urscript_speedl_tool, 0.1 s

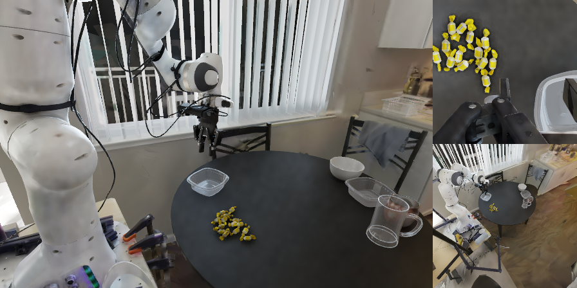R -36 379 799, -6 99 -15, -71 7 70, 51. Camera 652, 0 40 92, 100 0 0

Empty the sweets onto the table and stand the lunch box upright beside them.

speedl(in_tool([-0.002, 0.004, 0.003, 0.01, 0.02, 0.00]), a=5)
rq_move(108)
